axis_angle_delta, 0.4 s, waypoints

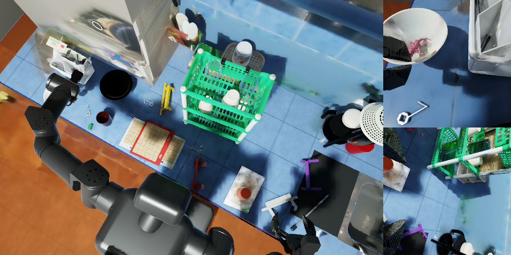R 264 -446 370, 76 29 -58, 36 -93 0, 95. L 288 782 93, 1 44 -90, 8 -89 -44, 6. Camera 124 -81 1435, 24 12 -96, 46 -89 0

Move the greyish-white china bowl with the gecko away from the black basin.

left position: 0.0 0.1 -1.5; rotation: -0.81 -0.59 0.05 0.7; gripper: 0.0
